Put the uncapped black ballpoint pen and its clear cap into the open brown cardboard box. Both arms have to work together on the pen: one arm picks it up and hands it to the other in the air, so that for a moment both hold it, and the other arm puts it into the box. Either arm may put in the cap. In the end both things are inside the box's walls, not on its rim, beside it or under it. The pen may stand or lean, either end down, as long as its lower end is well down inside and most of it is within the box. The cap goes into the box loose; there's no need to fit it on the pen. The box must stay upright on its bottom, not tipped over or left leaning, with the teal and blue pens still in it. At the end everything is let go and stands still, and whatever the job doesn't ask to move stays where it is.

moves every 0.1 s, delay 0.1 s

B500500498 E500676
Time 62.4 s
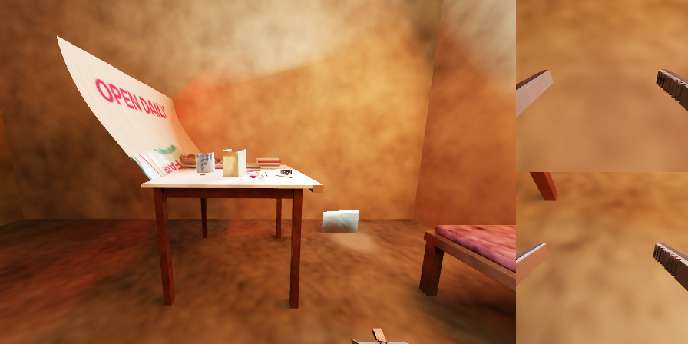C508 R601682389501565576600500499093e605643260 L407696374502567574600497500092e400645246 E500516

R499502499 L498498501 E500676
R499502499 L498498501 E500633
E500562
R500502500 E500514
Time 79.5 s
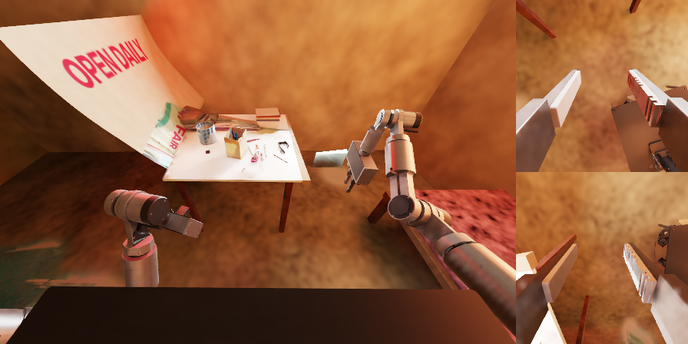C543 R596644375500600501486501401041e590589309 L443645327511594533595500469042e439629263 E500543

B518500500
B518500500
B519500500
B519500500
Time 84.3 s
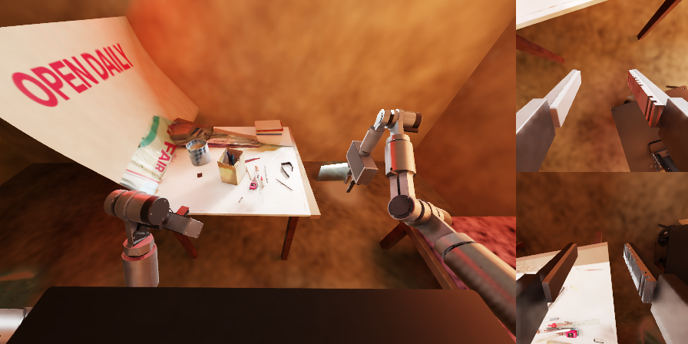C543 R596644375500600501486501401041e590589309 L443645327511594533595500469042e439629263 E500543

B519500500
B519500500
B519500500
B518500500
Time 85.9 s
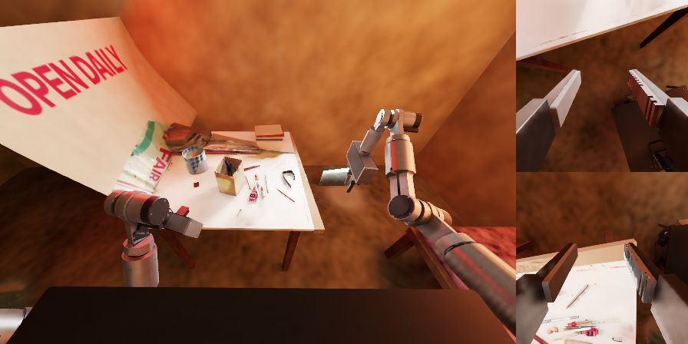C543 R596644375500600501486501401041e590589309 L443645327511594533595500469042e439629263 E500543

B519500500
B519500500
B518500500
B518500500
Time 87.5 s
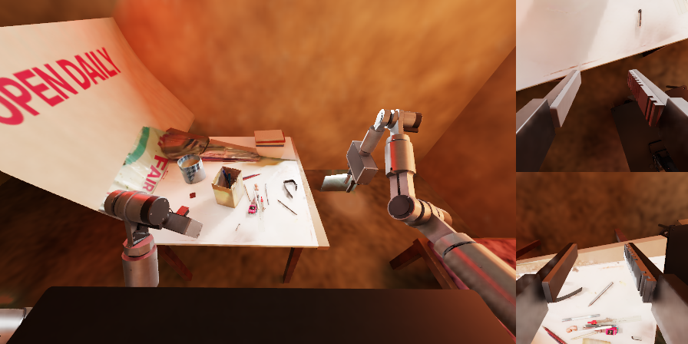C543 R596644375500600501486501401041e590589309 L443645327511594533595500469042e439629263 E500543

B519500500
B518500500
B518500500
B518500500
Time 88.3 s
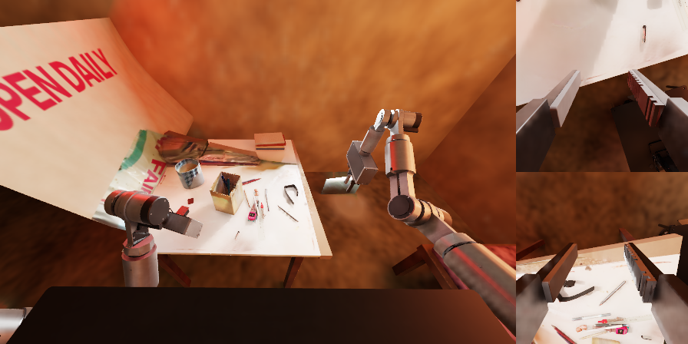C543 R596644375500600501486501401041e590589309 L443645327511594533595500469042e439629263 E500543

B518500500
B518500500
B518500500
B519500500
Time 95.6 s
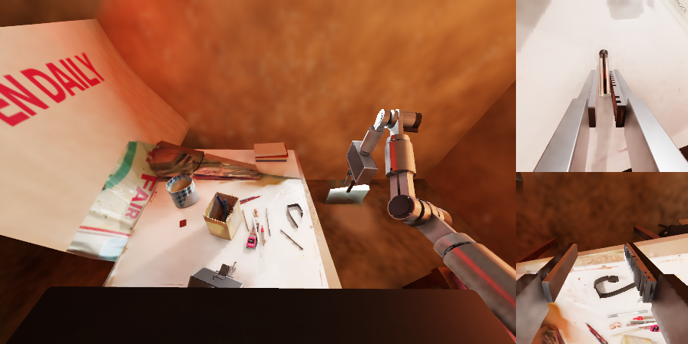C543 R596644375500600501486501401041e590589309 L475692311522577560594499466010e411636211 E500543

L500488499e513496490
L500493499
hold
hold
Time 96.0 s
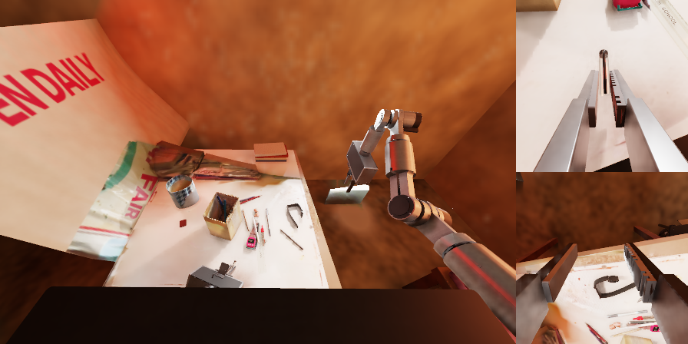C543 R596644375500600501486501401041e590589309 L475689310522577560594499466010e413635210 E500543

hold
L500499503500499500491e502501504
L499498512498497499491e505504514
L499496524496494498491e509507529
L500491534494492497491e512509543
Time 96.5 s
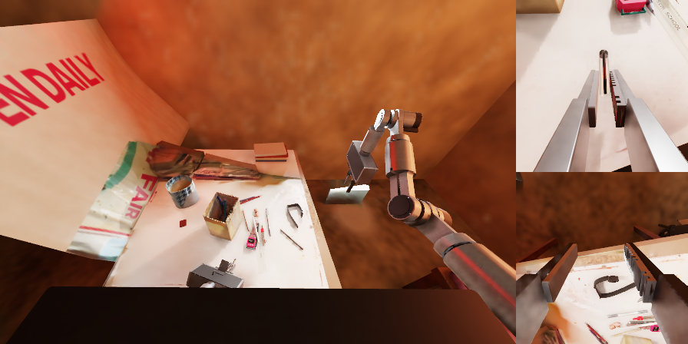C543 R596644375500600501486501401041e590589309 L475688315521578558595497470010e416636217 E500543

L503485539493491496491e514508554
L507477542492491495491e516504563
L511469542491492495491e518498569
L516460538491494495491e520491573
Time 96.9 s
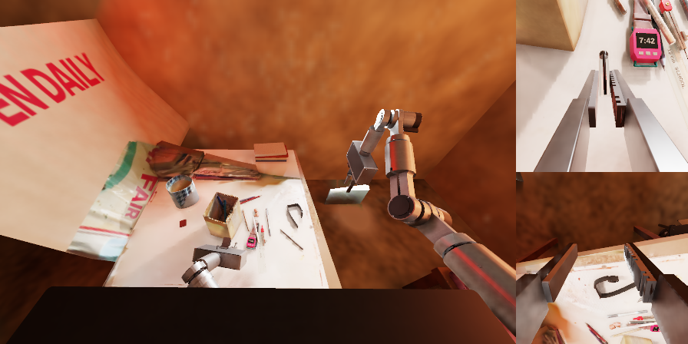C543 R596644375500600501486501401041e590589309 L477680331518585550598488484010e422637240 E500543

L518451532491496496491e519483573
L518445526491498497491e519476571
L517442518492501498491e519470565
L515443511493503500491e517467557
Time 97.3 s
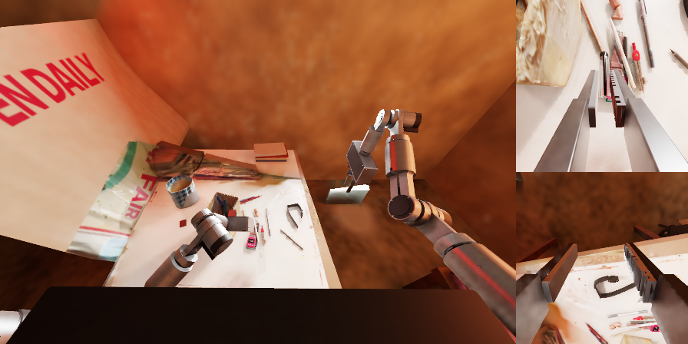C543 R596644375500600501486501401041e590589309 L484659341520590538598482489010e430629268 E500543

L511447505495503501491e515466548
L507454501496503502491e512469537
L504466499497503502491e510475526
L503479500e506485515
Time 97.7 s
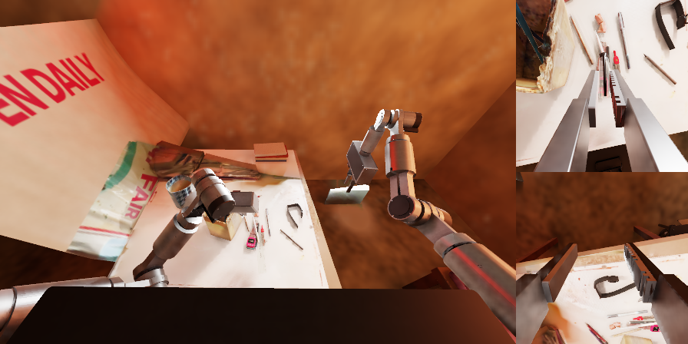C543 R596644375500600501486501401041e590589309 L487641342519593532598484486010e435619284 E500543

L501492500e502493506
L500498500
hold
hold
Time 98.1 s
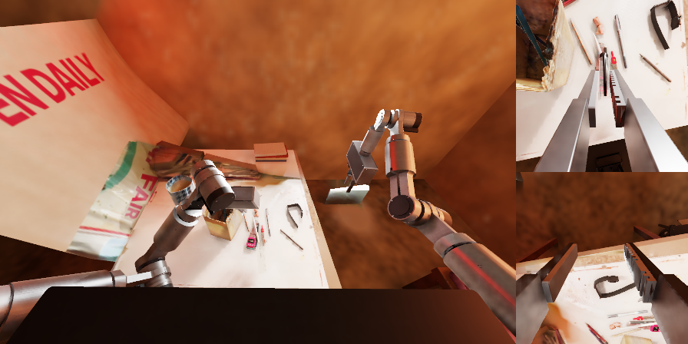C543 R596644375500600501486501401041e590589309 L488639342519593531598484486010e436615288 E500543

hold
L492501505498498502491e500496504
L473506516493492506491e499488512
L454509524488486509491e496481520
L445507522483483508491e495475525
L448503514481484506491e495473524
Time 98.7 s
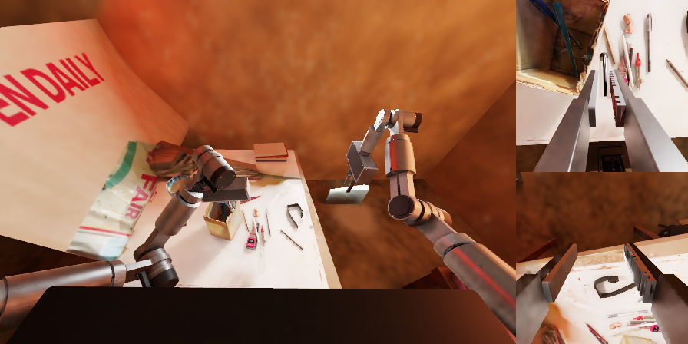C543 R596644375500600501486501401041e590589309 L471643350505599516600494506010e435609294 E500543

L460499506483487503491e496475520
L477497501489492501491e497484512
L492498500496497500491e499493505
hold
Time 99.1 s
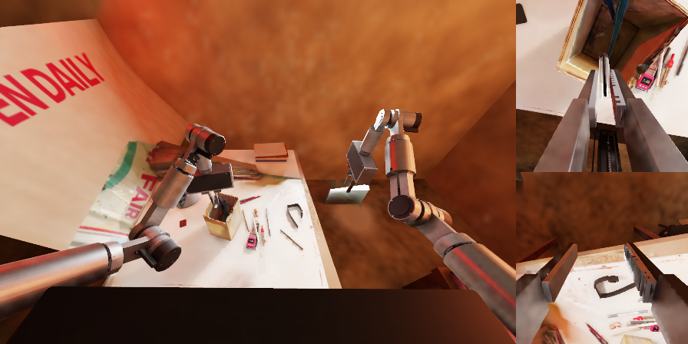C543 R596644375500600501486501401041e590589309 L459643352500600500598500520010e434602300 E500543

hold
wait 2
L501510502e499503498
L502536504e495513492
L501564504e491524484
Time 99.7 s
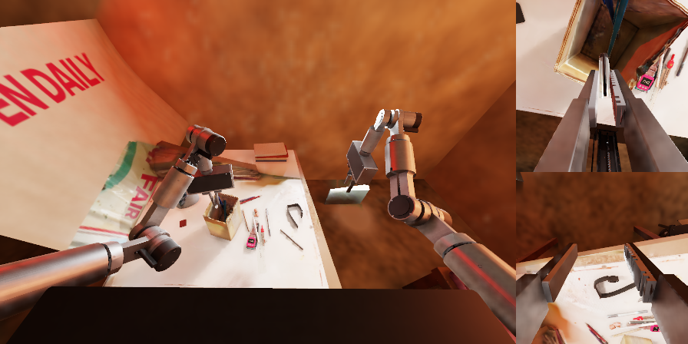C543 R596644375500600501486501401041e590589309 L460649353501600500598499520010e433605298 E500543

L499579500e490529480
L497575495e490526480
L498549494e493517486
L499520496e497507494
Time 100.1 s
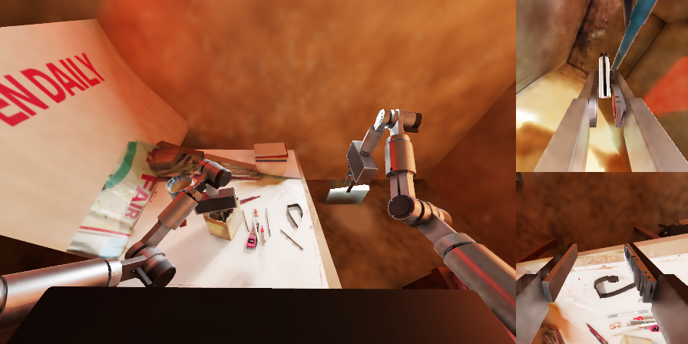C543 R596644375500600501486501401041e590589309 L459678351501600499598500520010e430614292 E500543

L500503499
hold
hold
hold
L500500500500500500514
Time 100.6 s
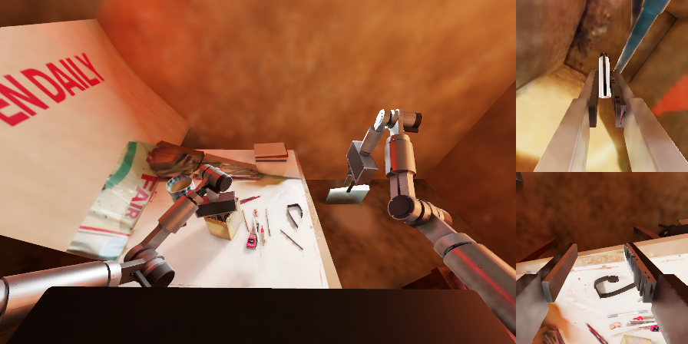C543 R596644375500600501486501401041e590589309 L460678351501600499598499520010e429615291 E500543

L500500500500500500511
L500500500500500500506
hold
hold
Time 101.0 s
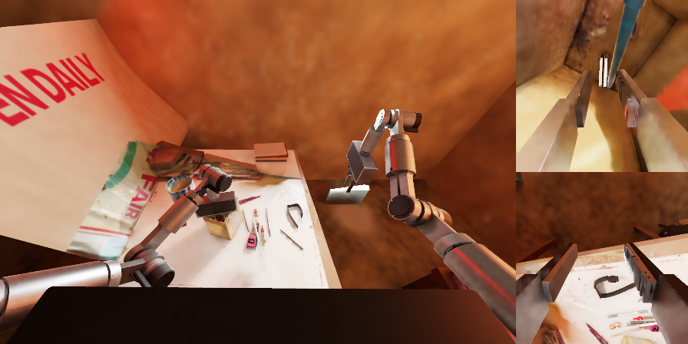C543 R596644375500600501486501401041e590589309 L460678352501600500598499520021e429615291 E500543

hold
hold
hold
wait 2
L501492502e499497503
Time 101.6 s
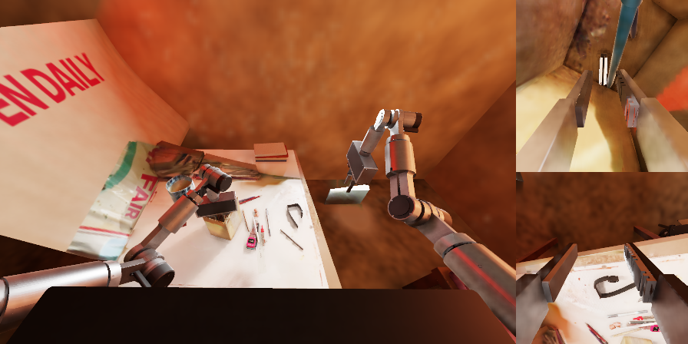C543 R596644375500600501486501401041e590589309 L460678352501600500598499520021e429614292 E500543

L504472506500499499500e496489513
L506447510500498497500e492478523
L506429510501498497500e489468530
L504419505e488461532
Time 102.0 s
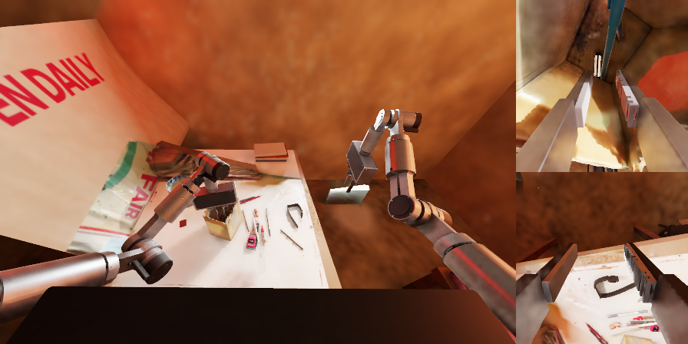C543 R596644375500600501486501401041e590589309 L461664354503600499598497522021e427608298 E500543

L499420498500501500500e489458530
L494428494500502502500e490459525
L492442493500503503500e491465519
L494464495501502503500e495477511
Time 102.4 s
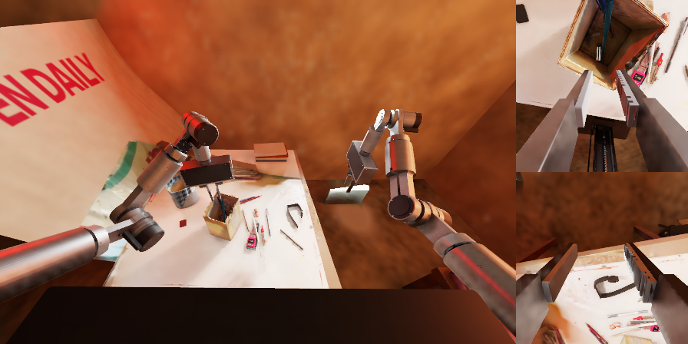C543 R596644375500600501486501401041e590589309 L461632353502600499598498520021e423593309 E500543

L497486498e498491504
L500497499
L500499500
hold
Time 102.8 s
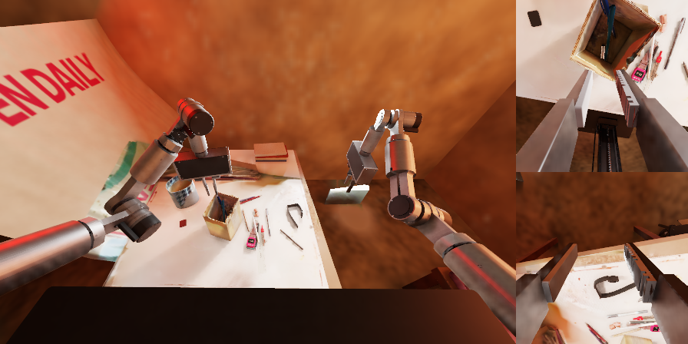C543 R596644375500600501486501401041e589590309 L459626352500600500598500519021e422588311 E500543

hold
R498502499499501500500e499500500
R493509496499504499500e495506497
R487520492500507498500e490516492
R480529488500510497500e485523487
R473536483499512497500e481527483
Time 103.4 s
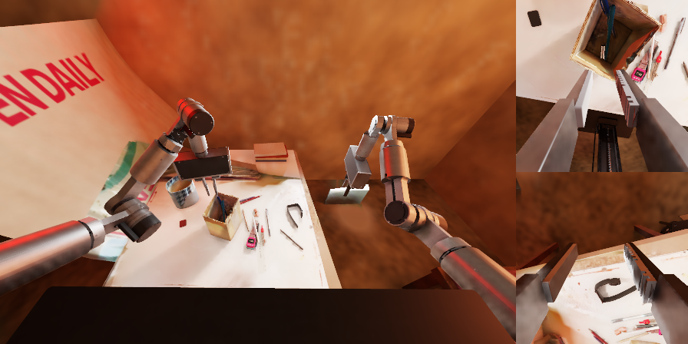C543 R592652372503600500475501403041e586595305 L459626352500600500598500519021e422588311 E500543

R466540478499513497500e478530478
R461542474500515498500e475532473
R456542470501516499500e474532468
R452540466501515499500e474531465
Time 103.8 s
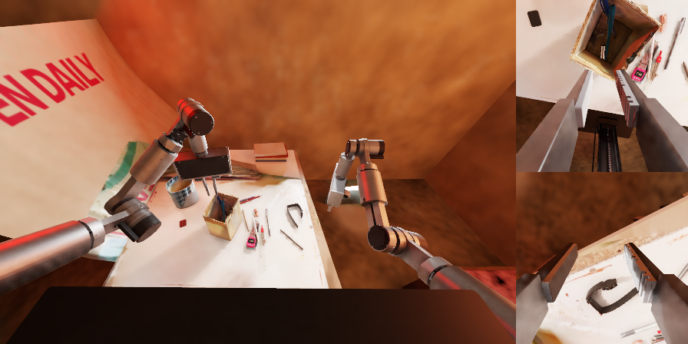C543 R576669362506600499453502412041e576608295 L459626352500600500598500519021e422588311 E500543

R450536463501515501500e475527463
R451530463501515502500e476523463
R453525464501514503500e478519464
R457519467501512503500e481515467
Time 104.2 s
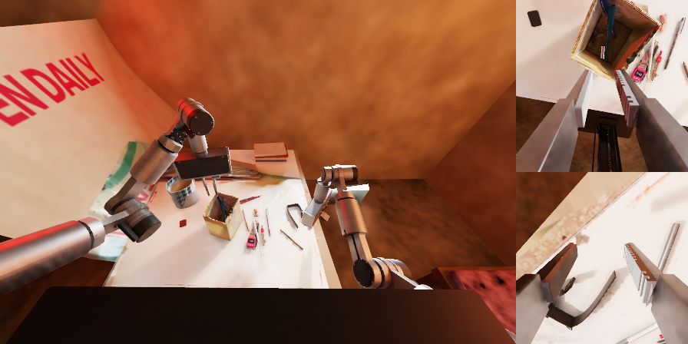C543 R555682347504600500434502425041e566618281 L459626352500600500598500519021e422588311 E500543

R463514471501510503500e484510472
R472509478500507503500e488507479
R484505487500504502500e493503488
R494501495e498501495
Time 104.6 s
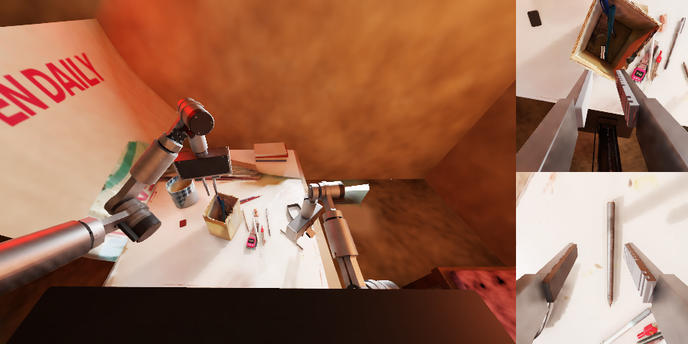C543 R543687337500600500426500433041e561622272 L459626352500600500598500519021e422588311 E500543

hold
hold
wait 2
R500506499500499500500e501500499
R499517498500497500500e502502497
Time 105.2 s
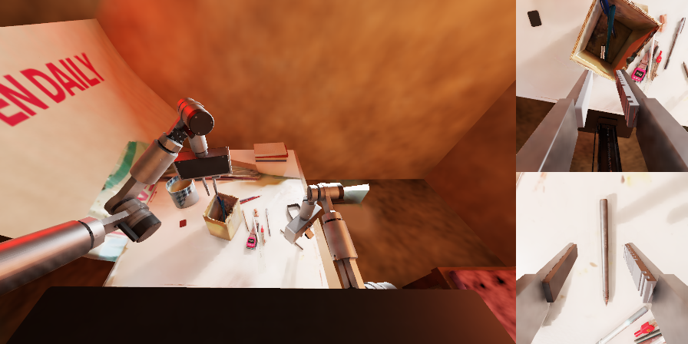C543 R543688337500600501426500433041e561622270 L459626352500600500598500519021e422588311 E500543

R498520497e502503496
R499510498e501501499
hold
hold
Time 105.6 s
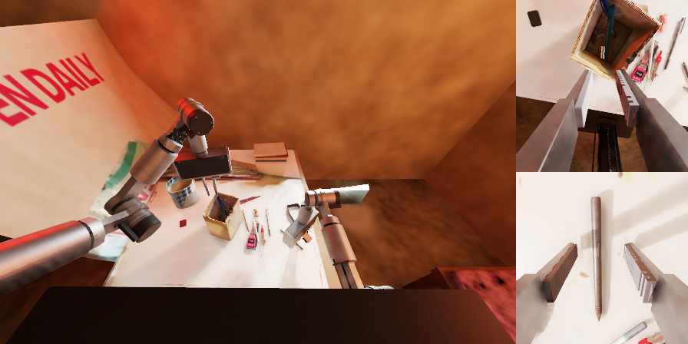C543 R542693336499600500427500431041e561623269 L459626352500600500598500519021e422588311 E500543

hold
hold
R501502501500499500479
R502505501500499500479
R502505501500500500489
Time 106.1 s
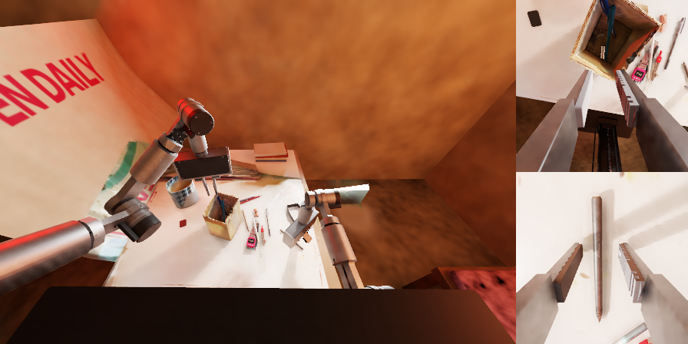C543 R542694337499600501428500431024e561623269 L459626352500600500598500519021e422588311 E500543

R502504501
R501502501500500500478
R500500500500500500478
R500499501500500500488
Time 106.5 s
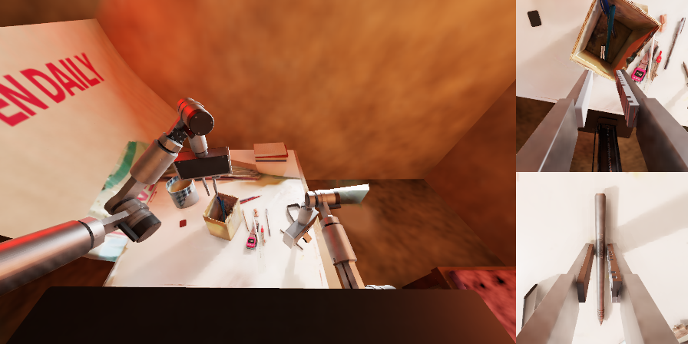C543 R542694337499600501428500431010e562623270 L459626352500600500598500519021e422588311 E500543

R501500500500500500494
R501500500500500500494
R500500500500500499494
R500495500
R500490500
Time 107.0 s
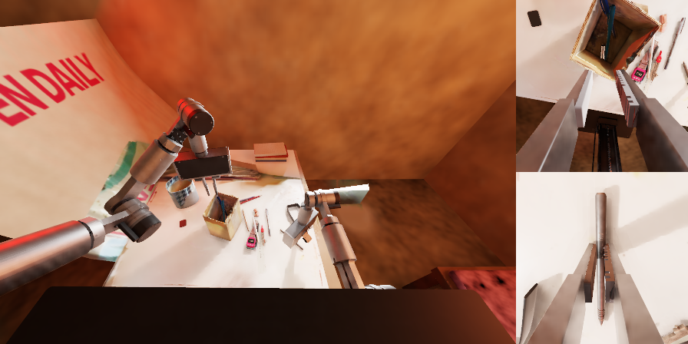C543 R542694337500600500428500431007e561623270 L459626352500600500598500519021e422588311 E500543

R500487500
R500487500
R500493501
hold
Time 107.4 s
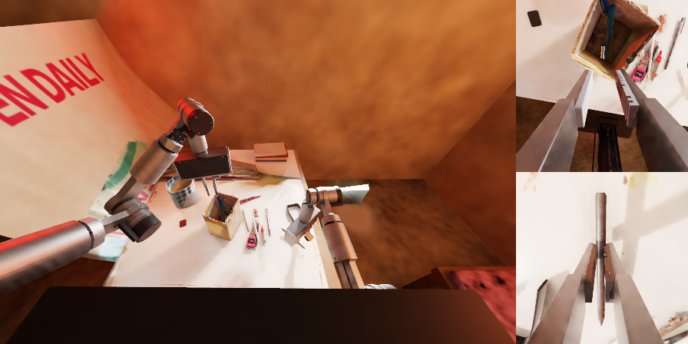C543 R543690337500600500427500431007e561623270 L459626352500600500598500519021e422588311 E500543

hold
hold
R497498499499499502494e501500501
R490495497498496506494e502499503
R480490494496491512494e502497505
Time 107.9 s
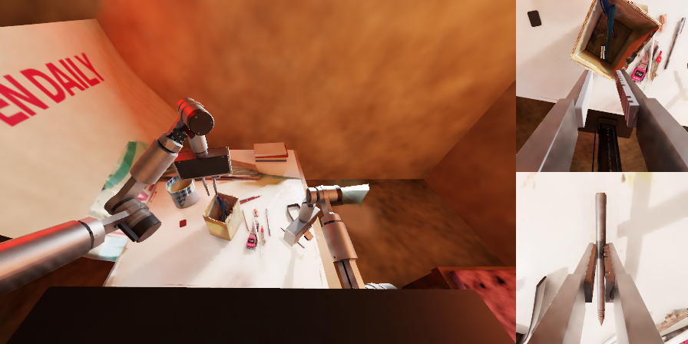C543 R540689336496600499430496429007e561622271 L459626352500600500598500519021e422588311 E500543

R470483493495487517494e503495509
R463474493495484522494e504494512
R460464493497481526494e505493513
R459453494500479529494e506493514
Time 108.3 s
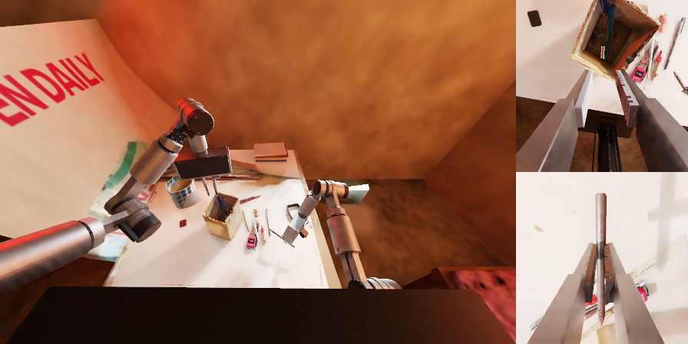C543 R525679333467593488455473415007e563620275 L459626352500600500598500519021e422588311 E500543

R461444495503478531494e506492514
R467437497507478532494e506492514
R474434497510479532494e506492514
R481435497512481530494e506492513
